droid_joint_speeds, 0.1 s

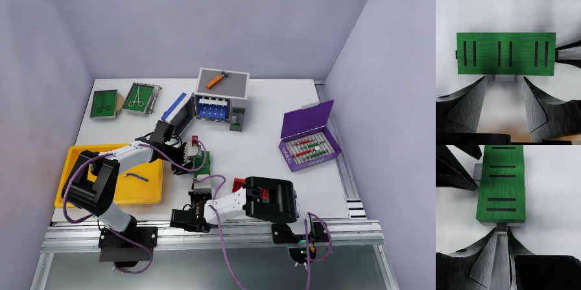R joints 85 118 63 -23 69 76, 172 47 22, 94 1 -35, 1 -100 0, 14. L joints -24 92 47 -18 44 56, 258 86 48, 2 -76 -64, -100 -1 -2, 52. Camera -168 7 956, 49 -2 -87, -3 -100 1

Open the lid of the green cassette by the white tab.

[0.00, 0.00, 0.00, 0.00, 0.00, 0.00, 1.00, 0.00, 0.00, 0.00, 0.00, 0.00, 0.00, 0.38]
